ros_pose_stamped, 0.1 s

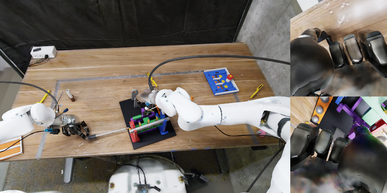R 459 4 118, -9 5 -99, -97 -23 8, 17, tips -15 -152 237, -16 -178 238, 3 -143 142, 23 -147 143, 40 -148 124. L 380 277 36, -60 -40 -70, 69 19 -70, 16, tips -40 154 229, -41 179 230, -19 151 138, 1 153 133, 18 163 120. Camera 34 36 875, 55 -5 -83, -10 -100 0
right_pose: {position: {x: 0.4590, y: 0.0039, z: 0.1181}, orientation: {x: 0.781, y: -0.622, z: -0.051, w: 0.010}}
right_gripper: {position: 0.0171}
right_thumb: {thumb_x: -0.0154, thumb_y: -0.1522, thumb_z: 0.2366}
right_index: {index_x: -0.0159, index_y: -0.1783, index_z: 0.2383}
right_middle: {middle_x: 0.0029, middle_y: -0.1433, middle_z: 0.1418}
right_ring: {ring_x: 0.0229, ring_y: -0.1468, ring_z: 0.1429}
right_little: {little_x: 0.0399, little_y: -0.1483, little_z: 0.1244}
left_pose: {position: {x: 0.3803, y: 0.2766, z: 0.0359}, orientation: {x: -0.522, y: -0.758, z: 0.363, w: 0.145}}
left_gripper: {position: 0.0157}
left_thumb: {thumb_x: -0.0399, thumb_y: 0.1538, thumb_z: 0.2291}
left_index: {index_x: -0.0410, index_y: 0.1787, index_z: 0.2297}
left_middle: {middle_x: -0.0193, middle_y: 0.1506, middle_z: 0.1383}
left_ring: {ring_x: 0.0012, ring_y: 0.1525, ring_z: 0.1331}
left_little: {little_x: 0.0179, little_y: 0.1635, little_z: 0.1204}

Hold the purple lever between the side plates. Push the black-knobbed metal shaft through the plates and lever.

right_pose: {position: {x: 0.4520, y: 0.0019, z: 0.1170}, orientation: {x: 0.786, y: -0.616, z: -0.051, w: 0.011}}
right_gripper: {position: 0.0000}
right_thumb: {thumb_x: -0.0157, thumb_y: -0.1516, thumb_z: 0.2368}
right_index: {index_x: -0.0160, index_y: -0.1787, index_z: 0.2384}
right_middle: {middle_x: 0.0028, middle_y: -0.1434, middle_z: 0.1417}
left_pose: {position: {x: 0.3805, y: 0.2766, z: 0.0361}, orientation: {x: -0.522, y: -0.758, z: 0.363, w: 0.145}}
left_gripper: {position: 0.0000}
left_thumb: {thumb_x: -0.0401, thumb_y: 0.1533, thumb_z: 0.2294}
left_middle: {middle_x: -0.0193, middle_y: 0.1506, middle_z: 0.1384}
